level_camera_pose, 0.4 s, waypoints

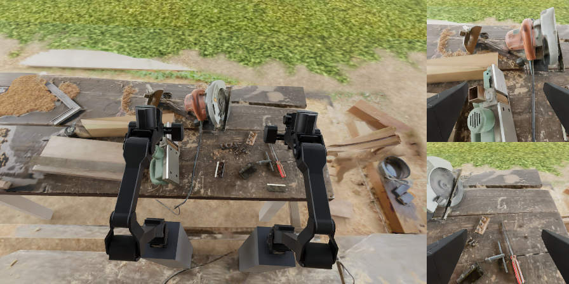R 275 682 480, 4 64 77, 100 2 -7, 86. L -190 678 494, 3 64 77, 100 1 -4, 86. Camera 965, 1 85 53, 100 -1 0
R569670370504564577600502493086 L453670373503564577600501496086

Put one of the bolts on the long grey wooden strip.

L464675375508567574599500490075
